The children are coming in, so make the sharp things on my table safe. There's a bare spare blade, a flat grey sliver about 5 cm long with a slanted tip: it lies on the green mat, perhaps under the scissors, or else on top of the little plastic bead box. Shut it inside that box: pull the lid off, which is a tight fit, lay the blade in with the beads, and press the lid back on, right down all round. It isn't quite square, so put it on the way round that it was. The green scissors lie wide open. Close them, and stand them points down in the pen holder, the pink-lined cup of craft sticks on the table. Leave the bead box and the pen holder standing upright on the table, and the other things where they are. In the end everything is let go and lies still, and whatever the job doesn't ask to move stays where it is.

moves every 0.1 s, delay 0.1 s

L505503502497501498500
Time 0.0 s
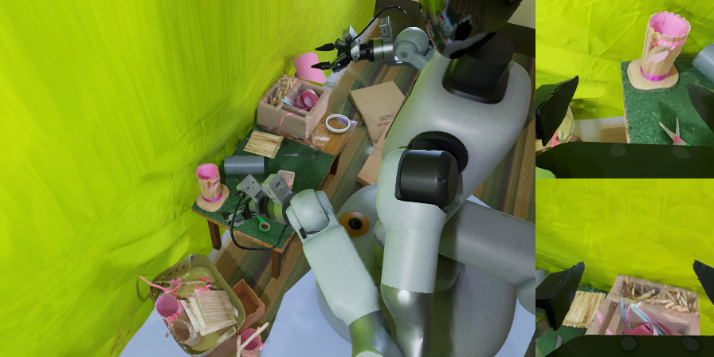C551 R533693531406528519520499598092e678703472 L473729414433556549558499581093e556694293

L511507504493502497500
L519510508489503495495e474507511
L524513510487504493495e453500513
L524513512486506494487
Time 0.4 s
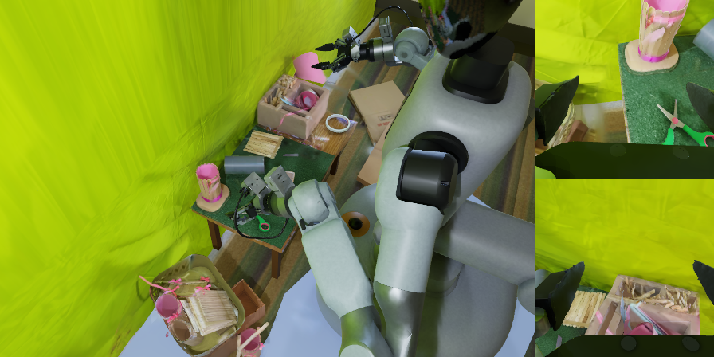C551 R533693531406528519520499598092e678703472 L480734415440568541561506579089e546695297

L524514512485507493490
L524516511485507492493e433484526
L521516509485507493500
L521518508486507493500
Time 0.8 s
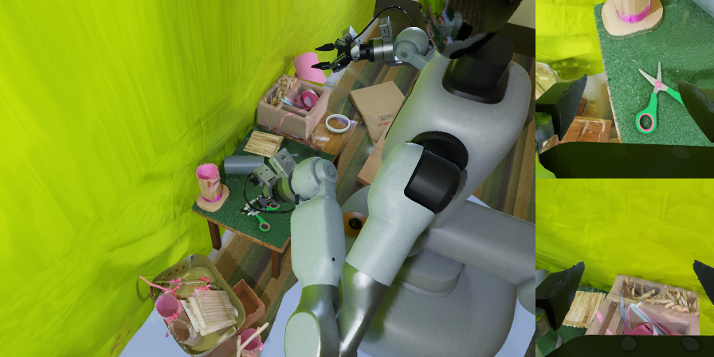C551 R533693531406528519520499598092e678703472 L491741419453583530569514571080e522691307

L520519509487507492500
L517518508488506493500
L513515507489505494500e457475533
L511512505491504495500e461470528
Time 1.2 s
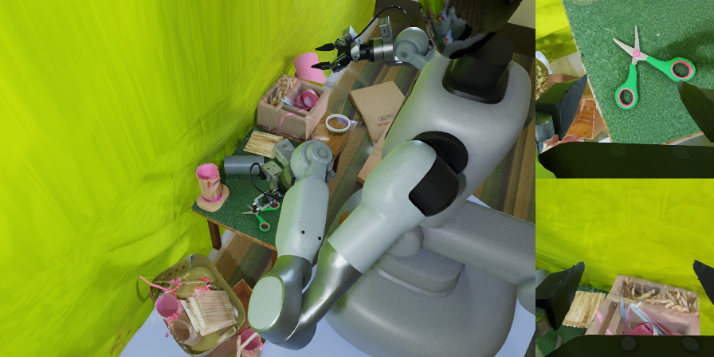C551 R533693531406528519520499598092e678703472 L500748423466592519577516562080e507687319

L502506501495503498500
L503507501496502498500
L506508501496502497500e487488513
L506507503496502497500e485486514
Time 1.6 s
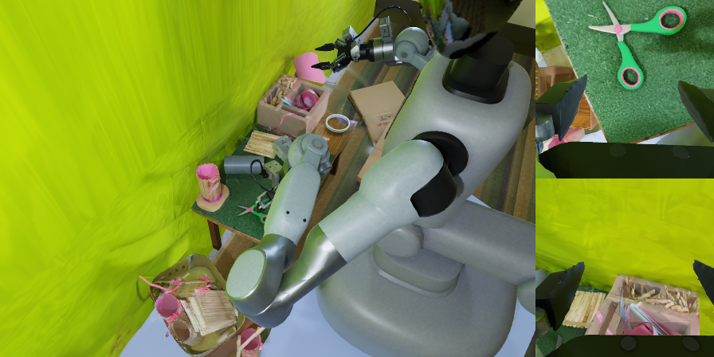C551 R533693531406528519520499598092e678703472 L502751423470594514580516558080e498681325

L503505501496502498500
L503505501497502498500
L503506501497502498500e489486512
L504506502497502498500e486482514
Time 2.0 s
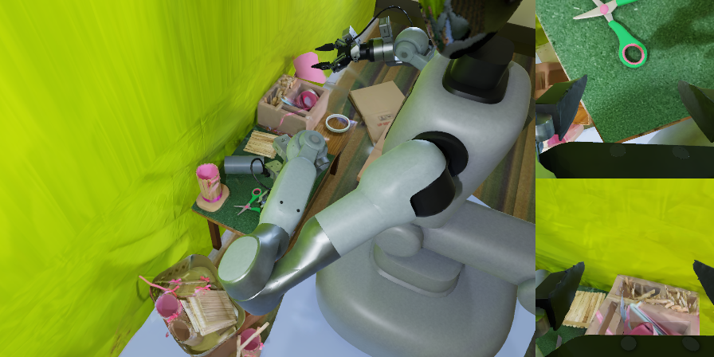C551 R533693531406528519520499598092e678703472 L505753424475596511582516555080e493675331

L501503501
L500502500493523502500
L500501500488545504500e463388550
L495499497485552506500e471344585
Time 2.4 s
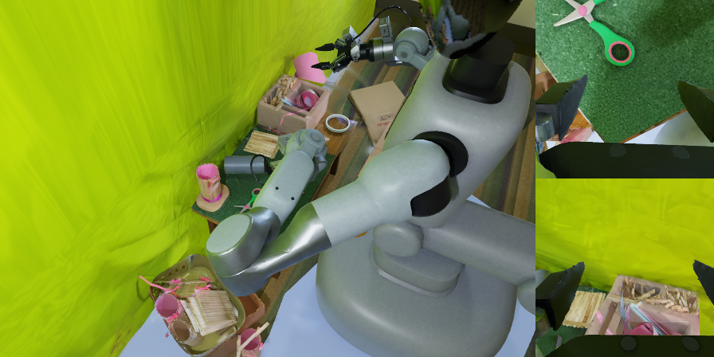C551 R533693531406528519520499598092e678703472 L508754427478597511595519526080e488656343

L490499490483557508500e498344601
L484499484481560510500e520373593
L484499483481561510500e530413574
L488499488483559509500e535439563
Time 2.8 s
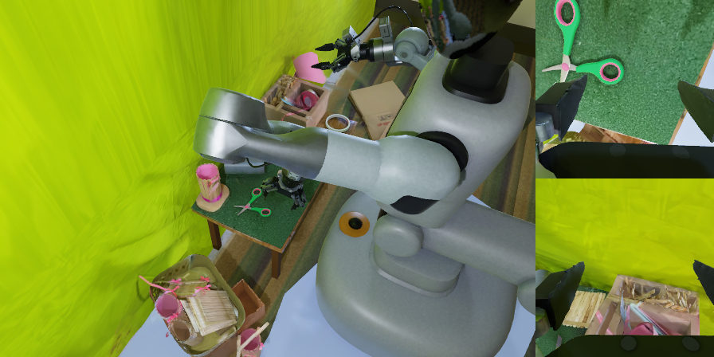C551 R533693531406528519520499598092e678703472 L507754426477597510581524447080e487613373

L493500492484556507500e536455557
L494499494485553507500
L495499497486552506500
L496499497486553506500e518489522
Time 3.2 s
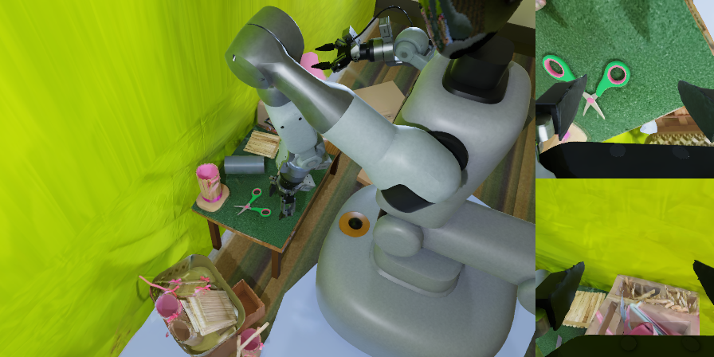C551 R533693531406528519520499598092e678703472 L506755425477597509513512402080e499597393

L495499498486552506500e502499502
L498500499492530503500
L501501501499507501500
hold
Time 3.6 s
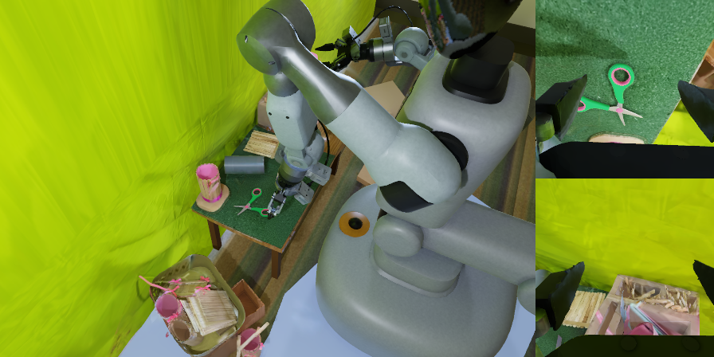C551 R533693531406528519520499598092e678703472 L504754424475596508467500405080e503595397

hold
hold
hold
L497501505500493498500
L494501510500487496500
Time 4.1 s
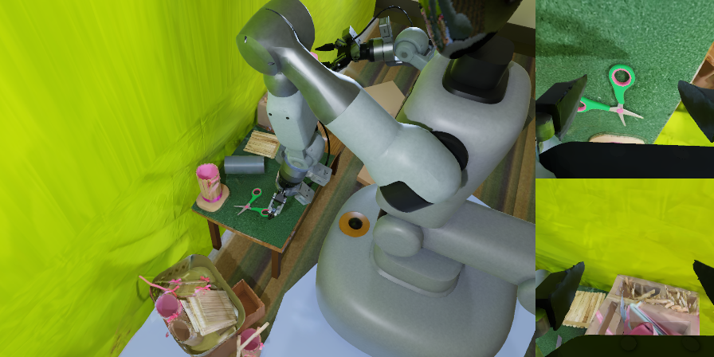C551 R533693531406528519520499598092e678703472 L505754424476597508469500405080e502596396

L492500516501485496500e477516474
L492500515500484496500e474522470
L493501516501483496500
L492501517501484496500
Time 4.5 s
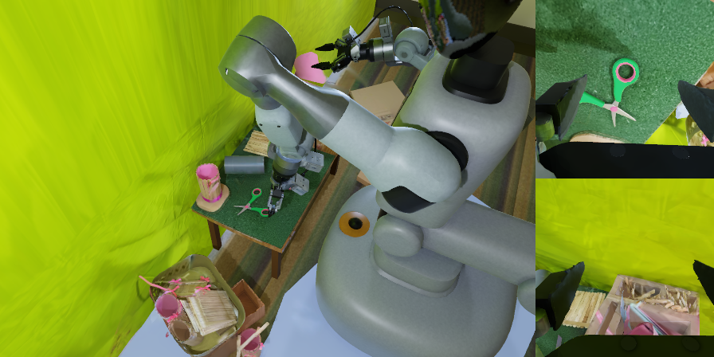C551 R533693531406528519520499598092e678703472 L502755429481598502494500400080e494603387

L492501515501485496500e484521483
L491501515501484496500e483523481
L495500510501490498500
L495500510501492498500
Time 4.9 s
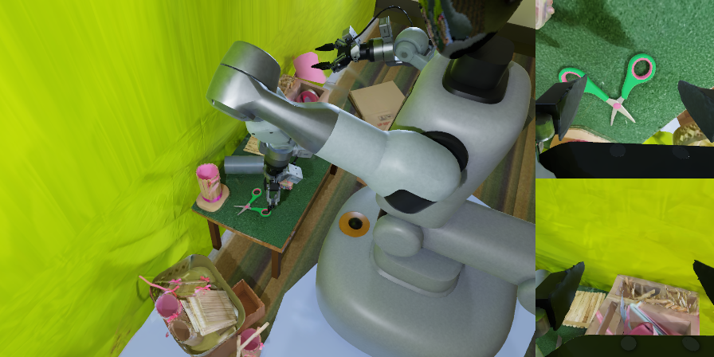C551 R533693531406528519520499598092e678703472 L499755433486599499513501401080e489609382

L496500508500490497500
L493500510500490498500e493514493
L495500507500495499500e494511493
L497501506501495499500
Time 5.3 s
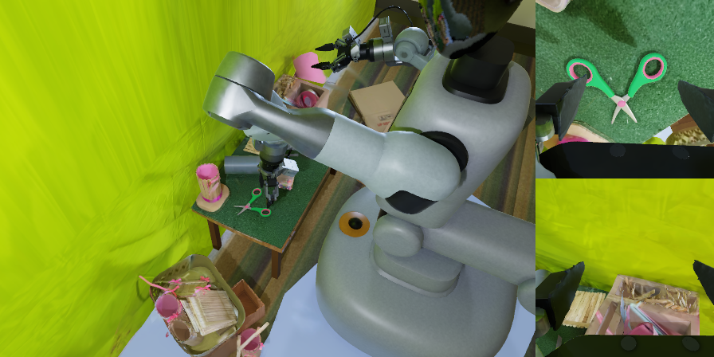C551 R533693531406528519520499598092e678703472 L498756436489599497525500403080e487613381

L497500507500492498500
L496500508500491498500
L495500508501492499500
L497500504500496499500
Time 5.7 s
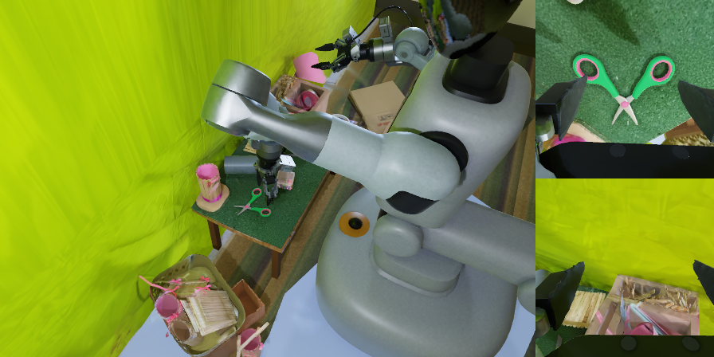C551 R533693531406528519520499598092e678703472 L497756438492600496535499406080e486615380

L498499502
L500499502
hold
hold
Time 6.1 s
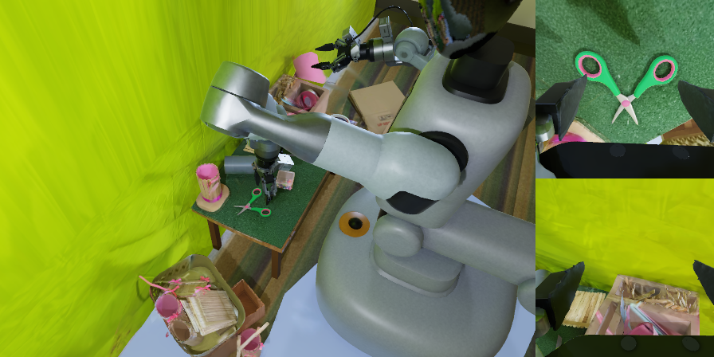C551 R533693531406528519520499598092e678703472 L497756438492600496536499407080e486616380

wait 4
L499506501
L498511501
L497518500501500500500
L496522498
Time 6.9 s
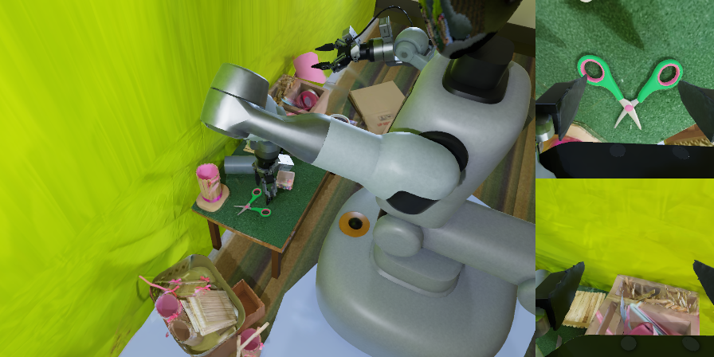C551 R533693531406528519520499598092e678703472 L496759439492600497536500407080e486618381

L497521496
L497516497
L498511499
L498508498
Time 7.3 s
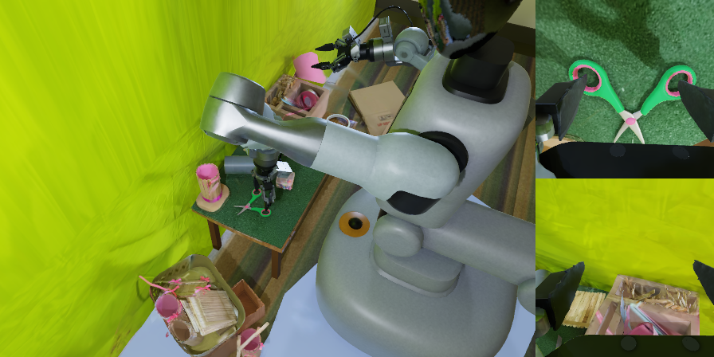C551 R533693531406528519520499598092e678703472 L496765439493600497536500407080e485622382

L499503498500501501485
L499499498500501501485
L500498498500500500470e498502495
L499498499500500500478e498503495
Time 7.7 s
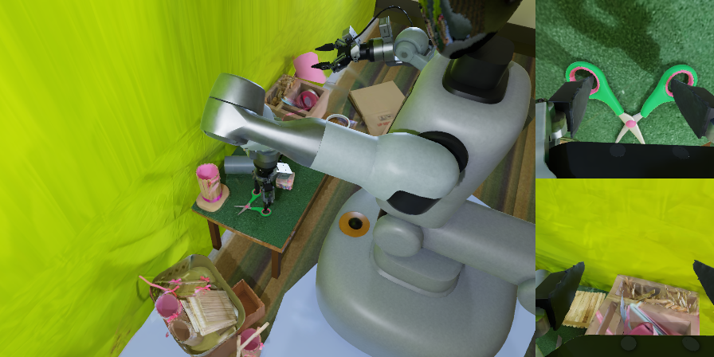C551 R533693531406528519520499598092e678703472 L495766439492600497535500406061e485623382

L500499499500500500467
L500500499500500500477
L500501498500499500485
L500501499500500501495
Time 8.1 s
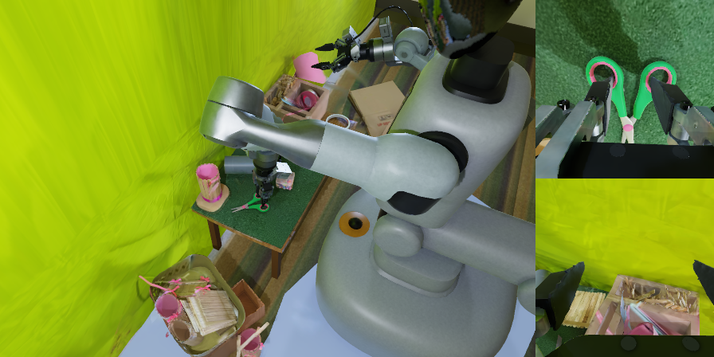C551 R533693531406528519520499598092e678703472 L495765439492600498535500406030e484624381

hold
hold
hold
L500500499499500500478
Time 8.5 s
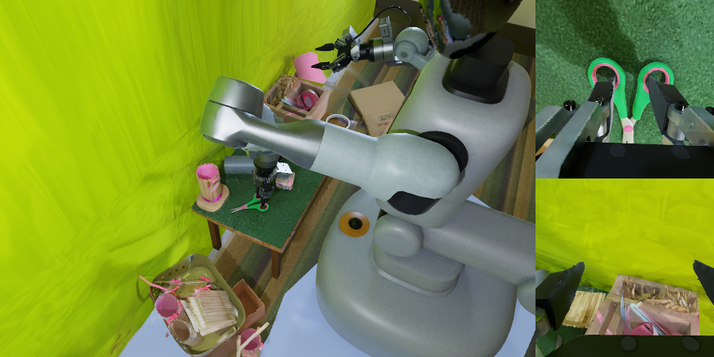C551 R533693531406528519520499598092e678703472 L495766439492600498535501406029e484624381

L500500499499500500478
L499500500500499500485
L499500500500499500489
L499500500500500500489
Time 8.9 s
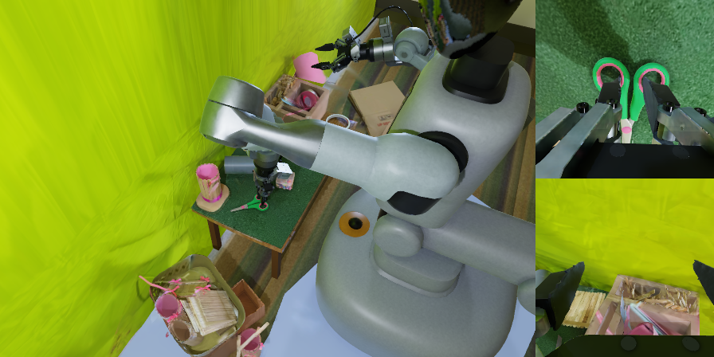C551 R533693531406528519520499598092e678703472 L495766438492600497536500407019e484624382

L500500500500500500489
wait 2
L500496500
L500492500
L500482501
L500474501
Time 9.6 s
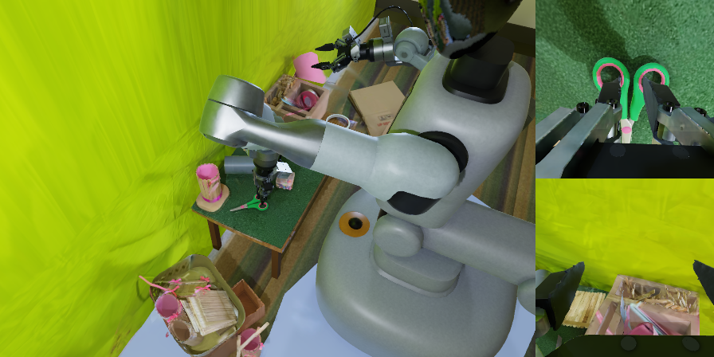C551 R533693531406528519520499598092e678703472 L495763438492600497536500407019e485622381

L500482502
L501494501
L502499500
hold
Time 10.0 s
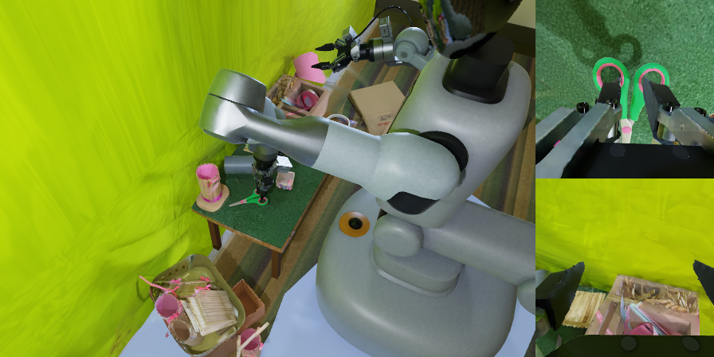C551 R533693531406528519520499598092e678703472 L495758438492600497536500407019e485618377

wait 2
L499489501507495500490
L497479502513490499490
L497475500515489499490
L499476501516489499490
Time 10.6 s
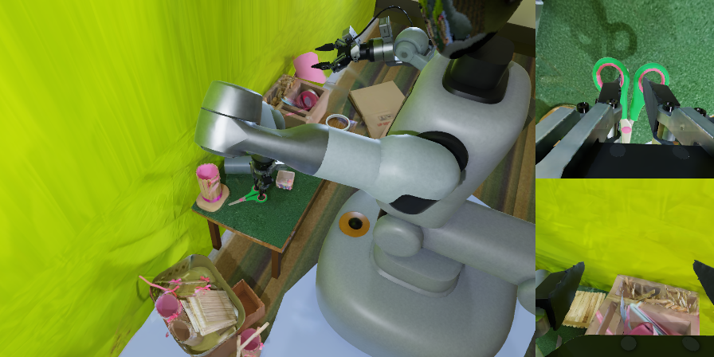C551 R533693531406528519520499598092e678703472 L494752439492599511546514412019e485617365

L498476500516489498490e505492452
L497476500515489497490e508491454
L494477499515490496490
L494478499515489495490
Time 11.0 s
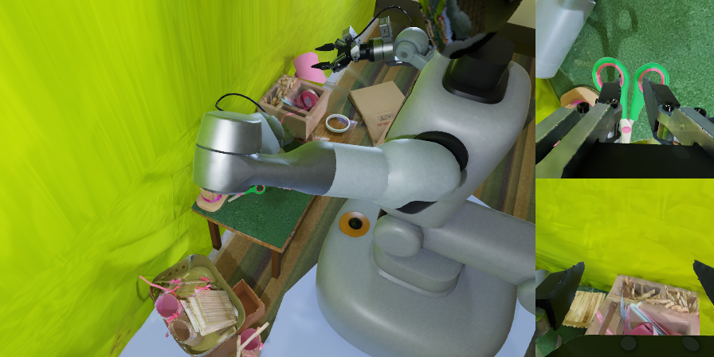C551 R533693531406528519520499598092e678703472 L492742440492594533560531426019e487616344

L492478499515489495490
L492477501516490495490
L489477502516490494490e516508458
L489478502515490494490e517510462
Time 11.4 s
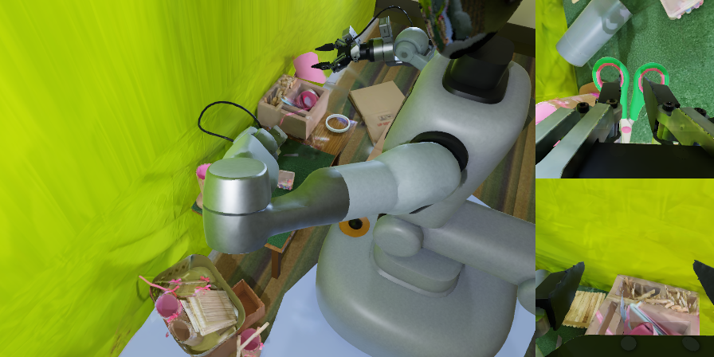C551 R533693531406528519520499598092e678703472 L488732441493585552573540445019e492621324

L487480500515490494490
L488480501516491492490
L486480502515492491490
L483480502515491492490
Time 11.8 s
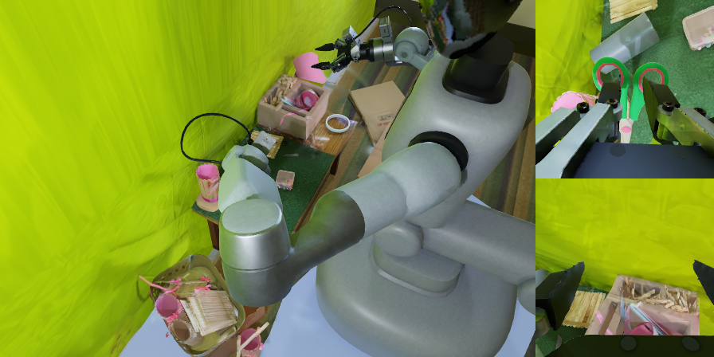C551 R533693531406528519520499598092e678703472 L484724442494572569583542464019e499626311

L481482502515492491490
L482484501515493490490
L478484501515493491490
L478485501515493490490
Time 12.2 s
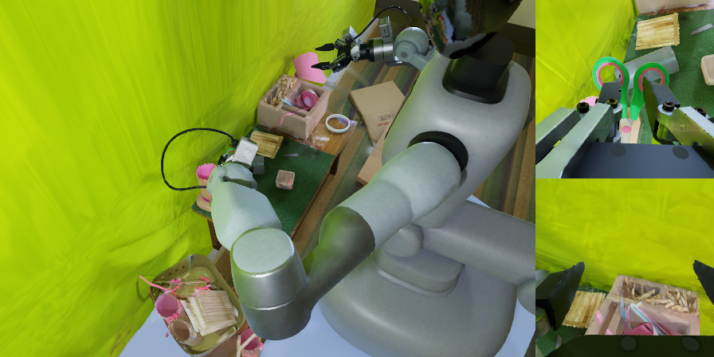C551 R533693531406528519520499598092e678703472 L477715443495555583591536482019e504632304

L477487502515494489490
L476489502514494489490
L475492502514495489490e496513503
L476493503514496489490e493514507
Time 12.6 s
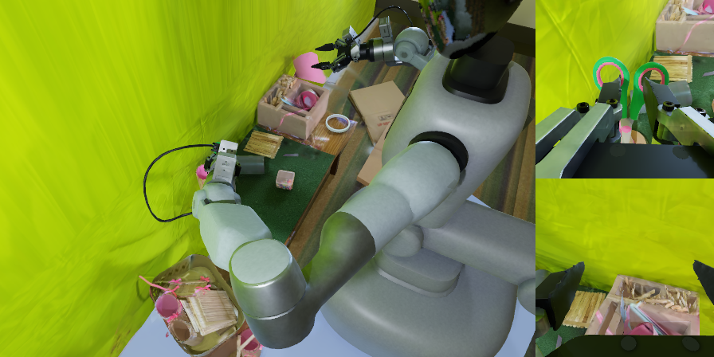C551 R533693531406528519520499598092e678703472 L469709445496536593597523495019e503636304

L475497502513496490490
L478498502511498492490
L482500502508499493490
L488501501504499496490
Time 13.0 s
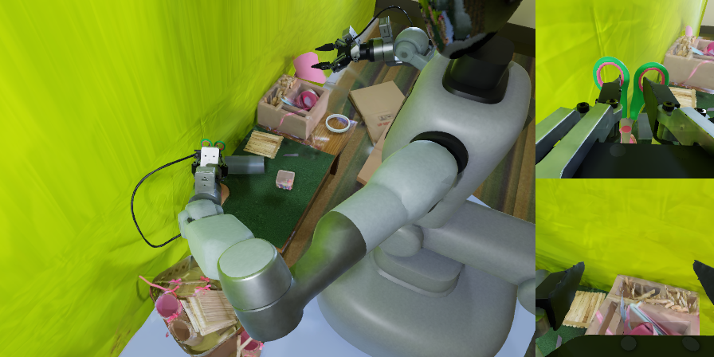C551 R533693531406528519520499598092e678703472 L461707446497520598600509501019e500640308

L492501501503499497490
L492500501504499496490
L491501501505499496490e497513503
L491501501505500497490e498515503
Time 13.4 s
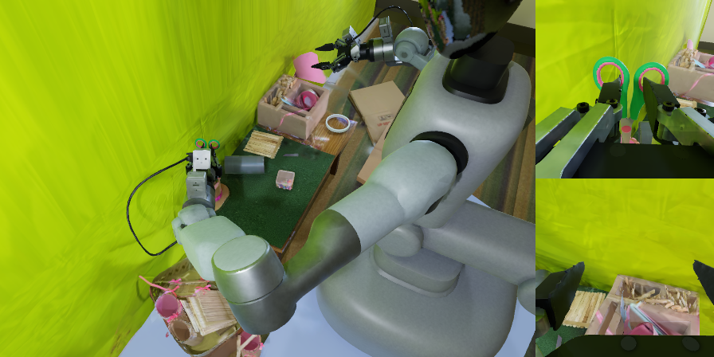C551 R533693531406528519520499598092e678703472 L458707447497514599600504503019e498642310

L492501501504500497490
L491501502504499497490
L494501501503499498490
L497502500
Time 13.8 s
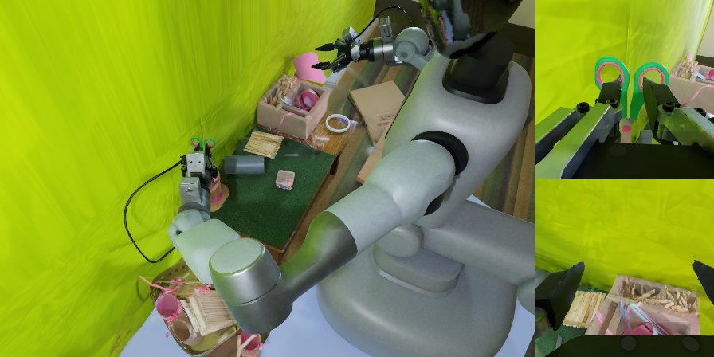C551 R533693531406528519520499598092e678703472 L456707447497509600600500503019e497646311

Le502505498
Le502505498
hold
hold
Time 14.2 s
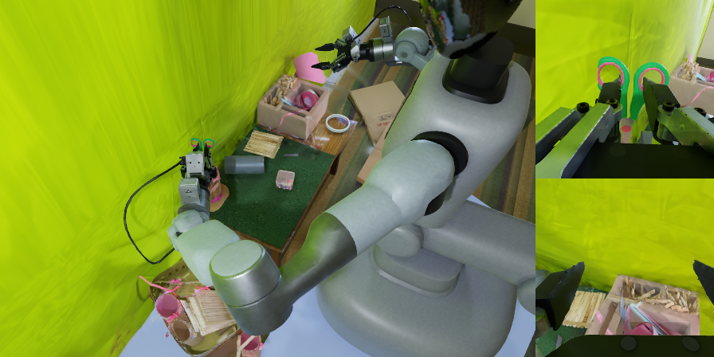C551 R533693531406528519520499598092e678703472 L455707447496508600600500504019e497647311

hold
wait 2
L500508500
L500516499
L501528499
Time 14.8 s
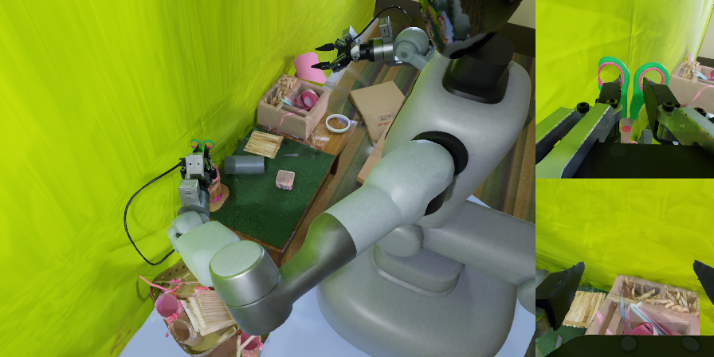C551 R533693531406528519520499598092e678703472 L455709447496508600600500504019e497649312

L500536499
L500528499e500522504
L499527499e503525502
L497529499
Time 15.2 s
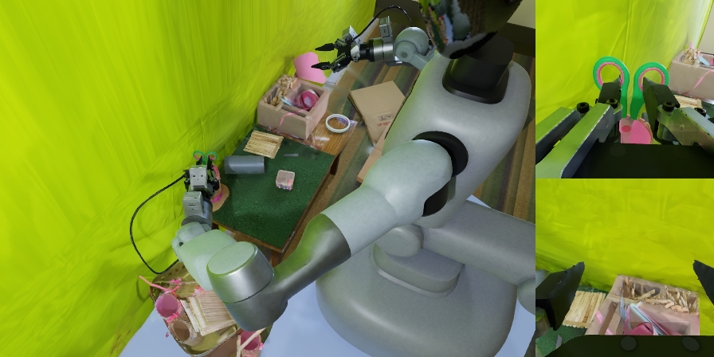C551 R533693531406528519520499598092e678703472 L455721447497509600600500503019e495655316

L500525500
L499518500
L499516500e504519501
L501517500e506521499
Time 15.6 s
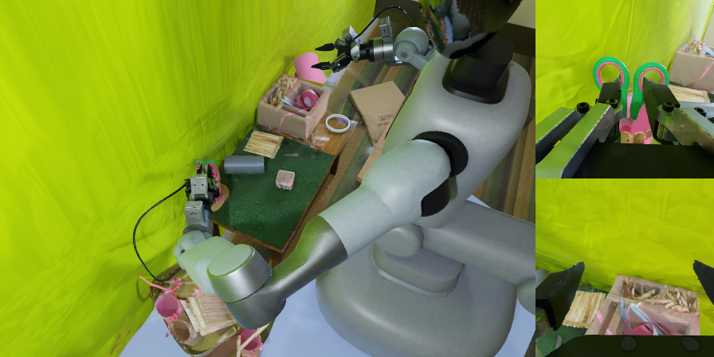C551 R533693531406528519520499598092e678703472 L456730447497509600600500503019e495661318

L499512499
L498505501500500499514
L500501501500501500511
L499499501500500500508
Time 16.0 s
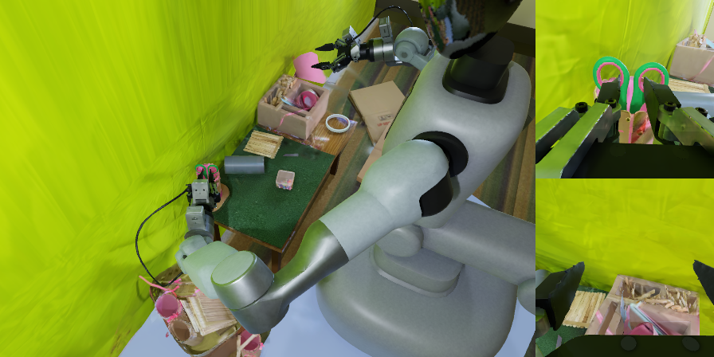C551 R533693531406528519520499598092e678703472 L455733447497509600600499503027e496666318

hold
hold
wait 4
L500499496
L500499491
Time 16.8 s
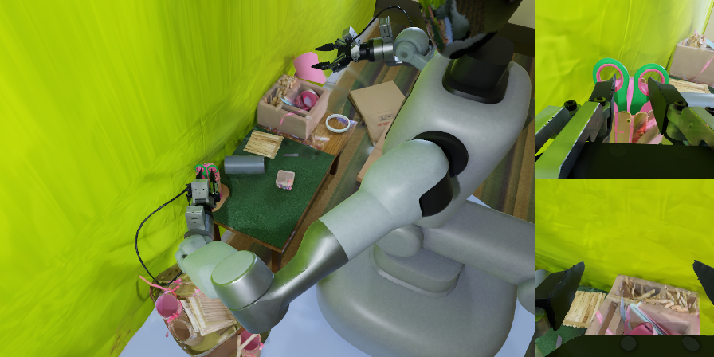C551 R533693531406528519520499598092e678703472 L455733447497509600600499503028e497666317

L500498483e512505485
L501497478e515505481
L501497475500500500508
L502496479500500500508
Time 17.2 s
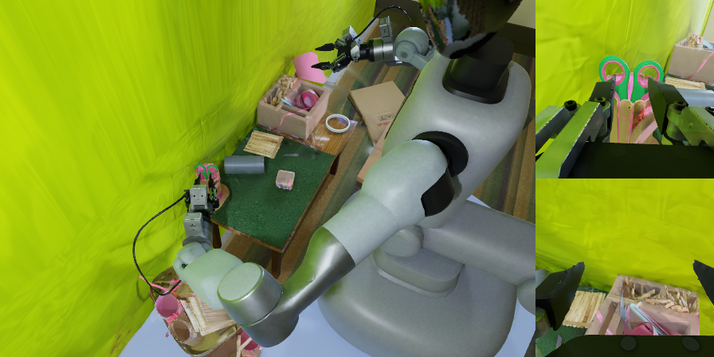C551 R533693531406528519520499598092e678703472 L455732439497509600600499503030e500666312

L502496483500500500506
L502497488
L502497490501500500515e509505491
L502497491501500500514e510506491
